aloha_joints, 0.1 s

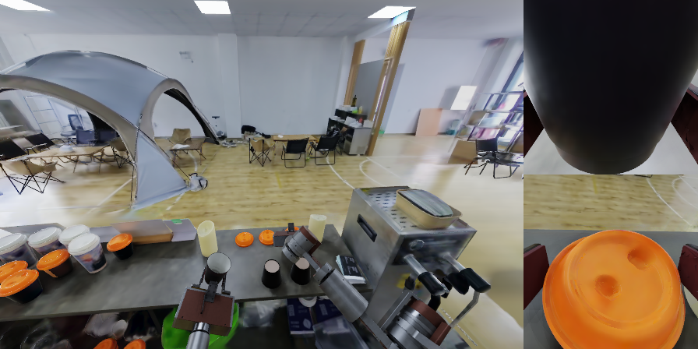R joints 142 -94 -130 -67 -18 72 42, 706 -151 42, 85 -19 -50, -12 -98 18, 80. L joints -68 -94 148 -109 99 55 -55, 450 165 93, 100 3 -7, 1 -94 -34, 65. Torso joints 264. Base. Camera 49 1 678, 90 0 -44, 0 -100 0
[-1.187, -1.646, 2.588, -1.903, 1.736, 0.967, -0.960, 0.77, 2.471, -1.648, -2.273, -1.167, -0.313, 1.252, 0.724, 0.95, 0.264, 0.000, 0.000, 0.000]

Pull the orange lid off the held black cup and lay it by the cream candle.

[-1.201, -1.632, 2.605, -1.900, 1.726, 0.994, -0.568, 0.75, 2.463, -1.648, -2.280, -1.149, -0.319, 1.232, 0.741, 0.80, 0.264, 0.000, 0.000, 0.000]
